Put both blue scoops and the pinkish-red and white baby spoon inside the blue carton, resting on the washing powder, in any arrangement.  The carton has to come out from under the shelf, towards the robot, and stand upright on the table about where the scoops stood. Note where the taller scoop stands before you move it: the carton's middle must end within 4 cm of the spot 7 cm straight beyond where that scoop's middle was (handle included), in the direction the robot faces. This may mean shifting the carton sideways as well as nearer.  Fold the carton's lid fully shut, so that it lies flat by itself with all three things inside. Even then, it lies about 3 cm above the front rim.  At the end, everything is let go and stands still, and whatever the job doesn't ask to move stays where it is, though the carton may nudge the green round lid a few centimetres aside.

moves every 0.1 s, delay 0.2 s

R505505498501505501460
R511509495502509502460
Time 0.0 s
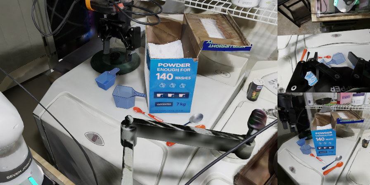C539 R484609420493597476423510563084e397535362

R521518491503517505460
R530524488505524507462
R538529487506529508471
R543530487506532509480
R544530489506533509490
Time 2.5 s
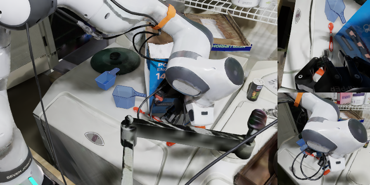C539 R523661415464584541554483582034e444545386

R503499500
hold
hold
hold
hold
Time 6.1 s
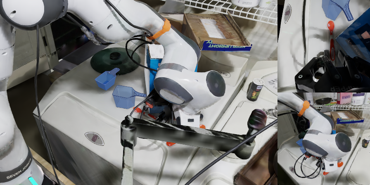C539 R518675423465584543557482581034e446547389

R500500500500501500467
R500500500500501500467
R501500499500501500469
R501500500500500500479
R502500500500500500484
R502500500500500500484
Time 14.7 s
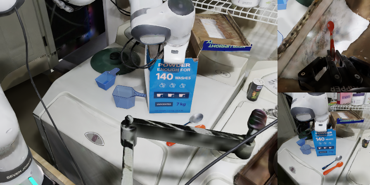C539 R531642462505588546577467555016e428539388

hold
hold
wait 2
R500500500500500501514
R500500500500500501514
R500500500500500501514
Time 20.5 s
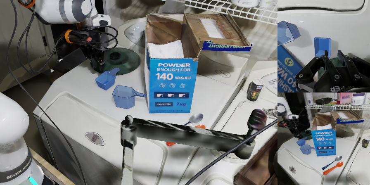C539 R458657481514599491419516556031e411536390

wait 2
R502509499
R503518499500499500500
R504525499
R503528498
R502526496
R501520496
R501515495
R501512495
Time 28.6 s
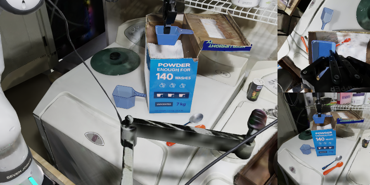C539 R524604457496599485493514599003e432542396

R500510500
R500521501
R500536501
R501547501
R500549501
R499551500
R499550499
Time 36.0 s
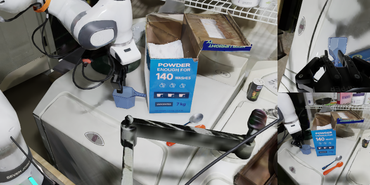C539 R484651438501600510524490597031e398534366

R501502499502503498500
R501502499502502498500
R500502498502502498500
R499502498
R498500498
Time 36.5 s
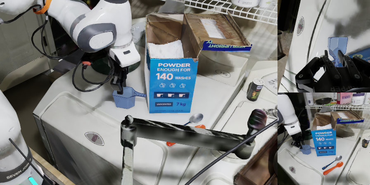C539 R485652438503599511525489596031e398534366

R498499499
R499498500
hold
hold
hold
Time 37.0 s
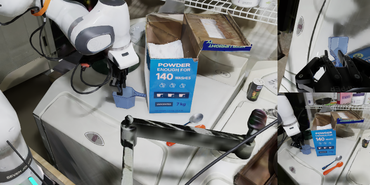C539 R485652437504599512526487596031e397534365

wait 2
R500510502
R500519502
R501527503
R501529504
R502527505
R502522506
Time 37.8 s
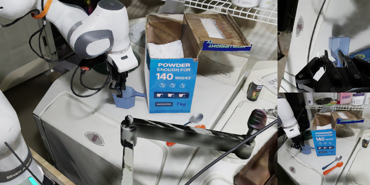C539 R484657437505599512527487595031e399534367

R503518506
R502515505
R502514505
R502513505
R502513504
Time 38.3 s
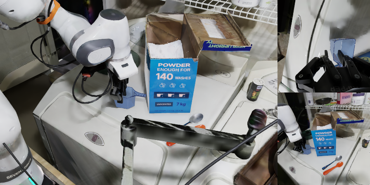C539 R485663438504599512528487595031e403534370

R502512504
R501509504
R501507503
R501505503
R501503503
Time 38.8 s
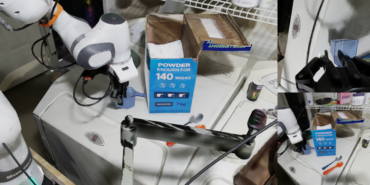C539 R485666438504599512528487595031e405534372

R501503503
R501503503
R501503502
R502502502
R502501501
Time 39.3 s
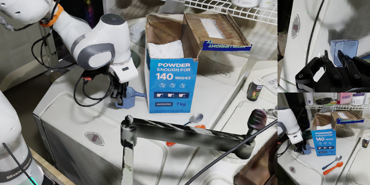C539 R484666438504599512527487596031e406534373

R502500501
R502499501
R502499502
R501499501
hold
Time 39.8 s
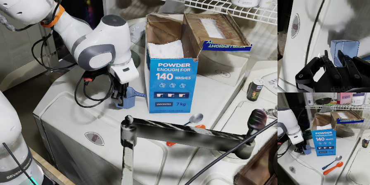C539 R485667439504599512526487596031e407534373

hold
hold
hold
R499500500499500501470
R499500500499500501469
R499500500499500501472
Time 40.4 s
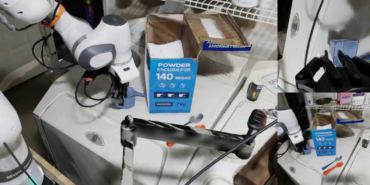C539 R485667439504599512526487596028e407534373

R499500499500500501482
R498499499500500501491
hold
hold
hold
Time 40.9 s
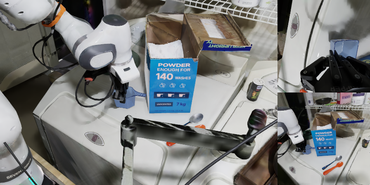C539 R485667439504599512526487596003e407534374

hold
hold
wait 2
R498488500
R496476501500501500498
R494455505500509501498
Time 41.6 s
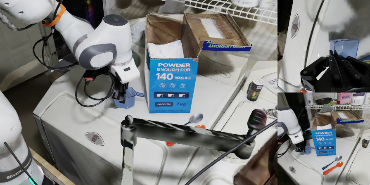C539 R485667439503599512526488596003e406534372

R493438509501518502498
R493426514501526503498
R493421517500531503498
R496421519500534504498
R499423521500536504498
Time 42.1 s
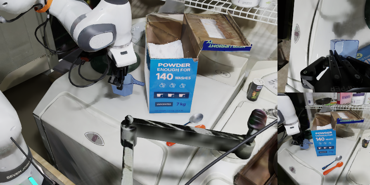C539 R482646443500599513544488589003e398534367

R505426523500536505498
R509429526500536506498
R516432529499537506498
R522434532499537507498
R532440537499537507498
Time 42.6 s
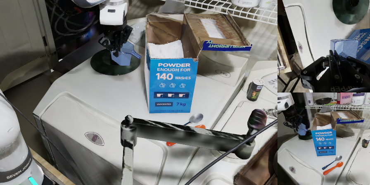C539 R481616452499599516578491562003e392535365

R542445540499537508498
R555457543499536508498
R565467544499536509498
R575483544499527507498
R582495544499519505498
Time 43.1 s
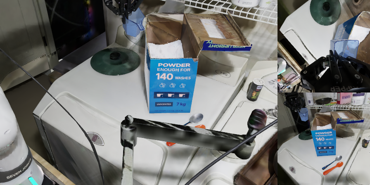C539 R492593463499598518597496524003e401534374

R583509542498511504498
R582518539498507503498
R571521533497505502498
R561520528497504501498
R542513519497504500498
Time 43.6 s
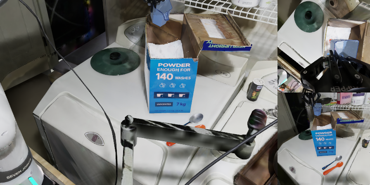C539 R516594477496598520599501512003e422537388

R527507512498504499498
R517502505498504499498
R511501502498504499498
R509502500498504499498
R509504500497504499498
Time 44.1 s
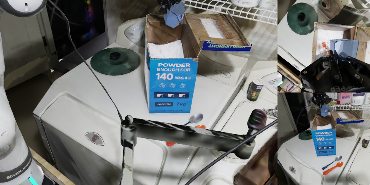C539 R525596481496598519599502512003e433542395

R507506501498503499498
R505505502
R503503502
R502500501
hold
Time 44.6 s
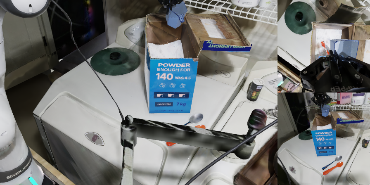C539 R526597481497599517600502509003e434543395

hold
hold
hold
hold
hold
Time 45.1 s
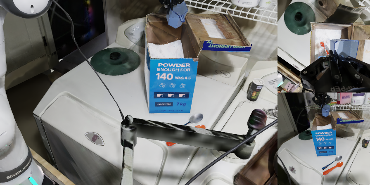C539 R527597482497598517600501509003e435543395

R500512499
R500524499
R499539499
R498549499
R497553498
R496553498
R496552498
R496552498
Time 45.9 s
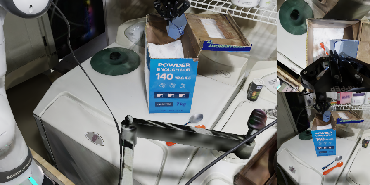C539 R528612482497599517600501507003e435543396

R496538499
R496537499
R496534500
R496534500
R496532501
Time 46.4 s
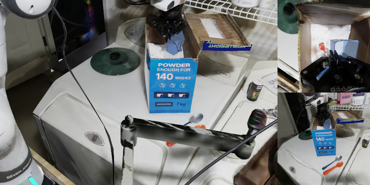C539 R528628481498599516600501507003e436544396

R496527501
R497522501
R497518501
R497515501
R497513501
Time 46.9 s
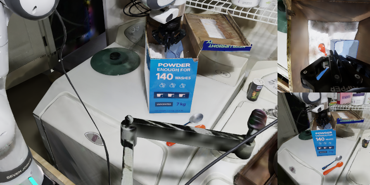C539 R527637481498599516600501507003e437545397

R497513501
R497513501
R497513502
R497511502
R497508502
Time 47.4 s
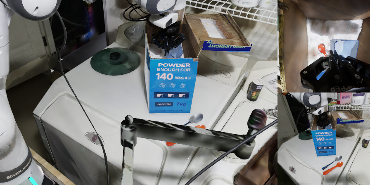C539 R527641481498599516600501507003e438545397

R497505501
R497504501
R497503501
R497503501
R498502500
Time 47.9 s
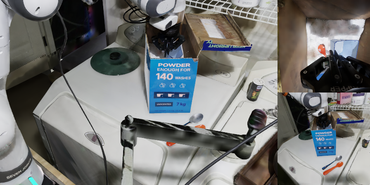C539 R527643482498599517600501508003e438545398

hold
hold
hold
hold
hold
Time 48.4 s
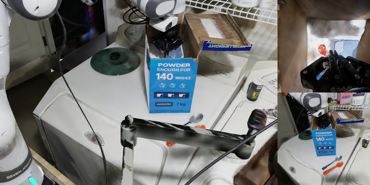C539 R527643482498598518600501509003e438545398

hold
hold
R499500500500500501528
R499500500500500501528
R500500500500500501526
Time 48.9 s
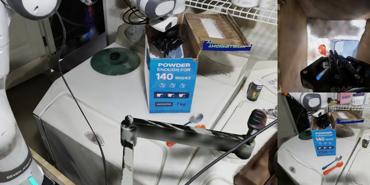C539 R527643482498598518600501509005e438545398

R502498499499500500517
R503497499500500500508
R503497498
R503497499
R503497499
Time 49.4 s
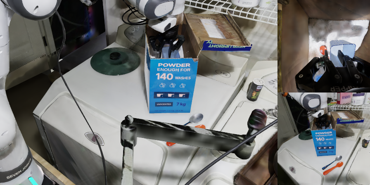C539 R526644482497598518600501509031e437545398

R503497499
R502498499
hold
hold
R497490499
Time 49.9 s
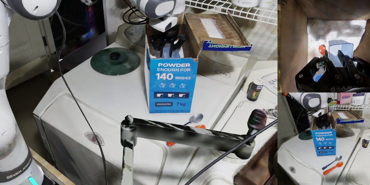C539 R527643482498598518600501509031e437545398

R496479499
R493460496497500500500
R491444493496501499500
R488433489494501499500
R486429485492502498500
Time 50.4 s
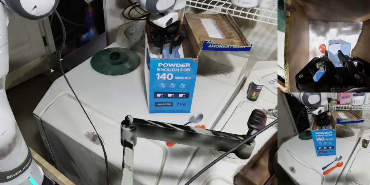C539 R526635481496598517599502510031e435544396

R479432485491503498500
R474436485491504497500
R468451495491504497500
R464464504492504497500
R464476510492503498500
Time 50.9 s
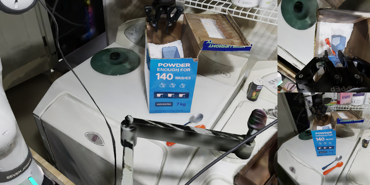C539 R518609477497599510600502510031e428540393

R469498518492503498500
R475515523492503498500
R482525524493503498500
R492535520495503498500
R501538515496503498500
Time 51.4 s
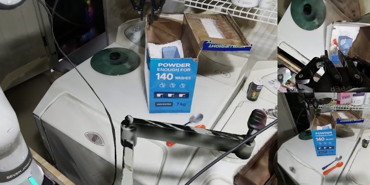C539 R505605484498600503600502509031e424539393

R507537511498503497500
R509533509499503496500
R507526508499503496500
R506521506499502496500
R506517506500502496500
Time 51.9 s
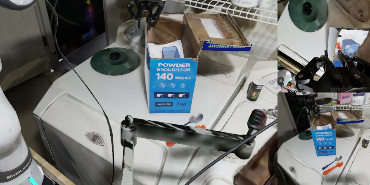C539 R505616487497600500600503508031e427541397

R506515505500502496500
R506515505500502496500
R506515504500502496500
R506515504500502496500
R506514504500502496500
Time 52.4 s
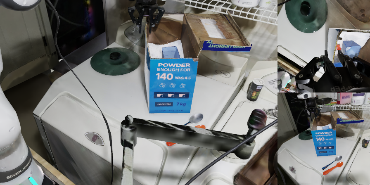C539 R506620488497600500600503508031e428541398

R506511503499502496500
R505509503499502497500
R505507503500502497500
R504506503500502496500
R504505503500502496500
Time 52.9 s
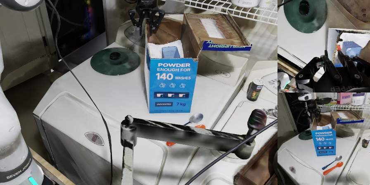C539 R506623488497600500600503508031e429542398

R504505503500502496500
R503505502500502497500
R501504502
R500502501
hold
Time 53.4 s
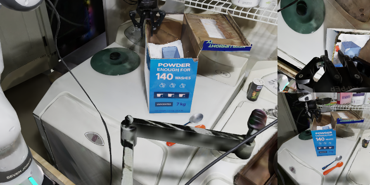C539 R507624489500600500600500506031e429542398

hold
hold
hold
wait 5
R500499499500500500469
R500499499500500500469
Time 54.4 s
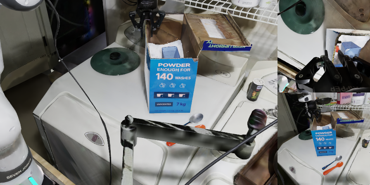C539 R507624489500600500600500506031e428542398

R500499499500500500472
R500499499500500500482
R500499499500500500491
R499500499500500501495
R499500499500500501495
